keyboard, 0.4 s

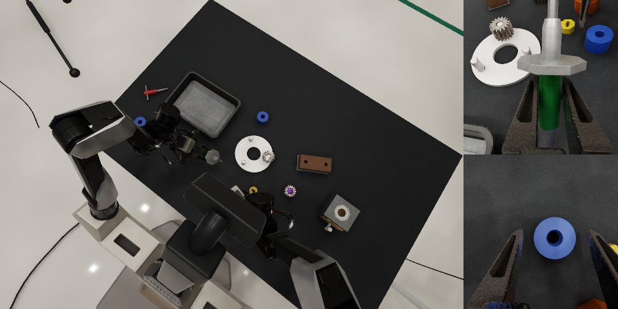R 11 803 32, -40 77 50, 79 0 62, 59. L -72 750 165, 86 36 -35, -43 16 -89, 18. Camera 855, 0 98 22, 100 0 0

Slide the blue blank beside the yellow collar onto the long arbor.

R> d1 w1 L> x18
